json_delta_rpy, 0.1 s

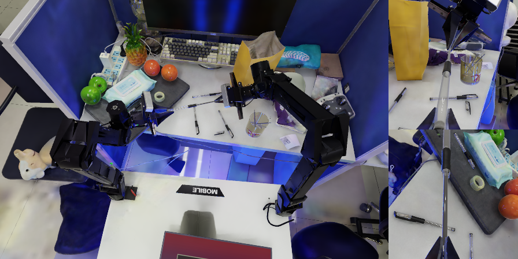R 336 -38 185, 0 85 -52, 82 29 49, 2. L 276 136 178, 34 -94 0, -94 -34 2, 8. Camera -176 14 894, 47 3 -88, 9 -100 1

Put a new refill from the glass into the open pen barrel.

{"right": {"position": {"x": -4.6, "y": 12.8, "z": 0.8}, "rotation": {"roll": -0.1, "pitch": -0.1, "yaw": 0.0}, "grip": 0.00}, "left": {"grip": 0.00}}
